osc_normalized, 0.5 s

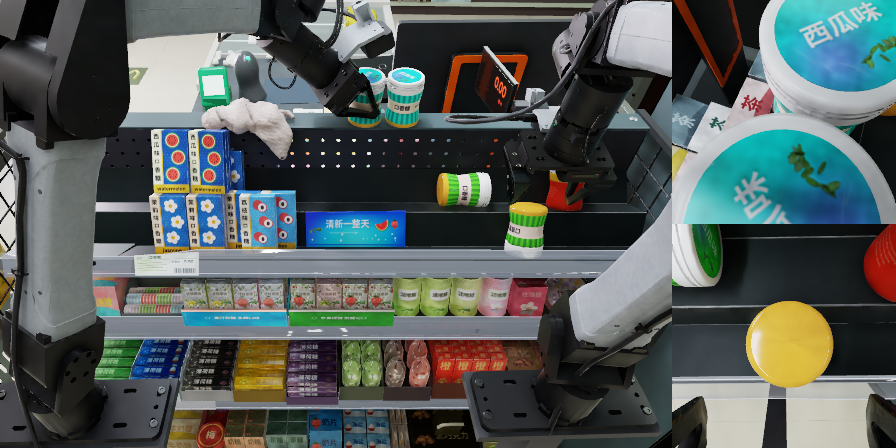R 244 -307 121, 13 0 -99, -3 -100 -1, 79. L 402 -71 176, 24 -68 -70, -95 -32 -2, 49. Camera -244 -3 551, 71 -3 -70, -3 -100 1

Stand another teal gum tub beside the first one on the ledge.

[0.000, 0.000, 0.000, 0.000, 0.000, 0.000, -0.59, -0.009, 0.012, 0.014, 0.013, 0.005, 0.000, -0.33]
